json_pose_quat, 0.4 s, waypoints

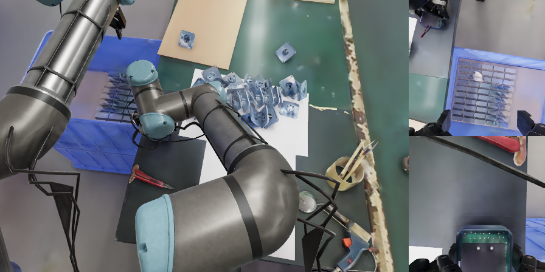R 556 179 28, 0 0 -100, -1 100 0, 70. L 750 364 241, 0 0 -100, -17 98 0, 88. Camera 126 -41 902, 44 7 -89, 15 -99 0
{"right": {"position": [0.556, 0.179, 0.028], "rotation": [0.002, 0.004, -1.000, 0.002], "gripper": 0.070}, "left": {"position": [0.750, 0.364, 0.241], "rotation": [0.002, 0.087, -0.996, -0.002], "gripper": 0.088}}

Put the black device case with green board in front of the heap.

{"right": {"position": [0.557, 0.182, 0.028], "rotation": [0.002, 0.002, -1.000, 0.002], "gripper": 0.050}}
